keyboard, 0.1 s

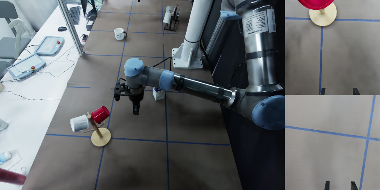R -39 786 1844, -2 100 -2, -9 2 100, 40. L -29 731 426, 0 100 -4, 2 4 100, 49. Camera 991, 0 81 58, 100 0 0

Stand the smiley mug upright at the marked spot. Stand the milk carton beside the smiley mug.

R> a14 f3 s24 L> d11 r1 w25 q2 x1
